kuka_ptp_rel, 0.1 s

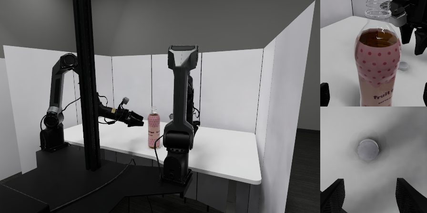R joints 12 95 -48 -3 49 -38, 254 -259 77, -1 -2 -100, 79 -61 0, 54. L joints -52 101 -25 7 -56 0, 233 -24 146, 50 -82 -28, -85 -52 0, 98. Camera -559 -497 389, 89 41 -18, 42 -91 0

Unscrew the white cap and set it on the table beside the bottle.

R: PTP_REL {A1 -0.20, A2 -0.25, A3 -0.46, A4 0.02, A5 0.73, A6 -0.24}
R: GRIP(54.1)
L: PTP_REL {A1 0.08, A2 -1.05, A3 0.23, A4 0.19, A5 0.83, A6 -0.20}
L: GRIP(99.0)
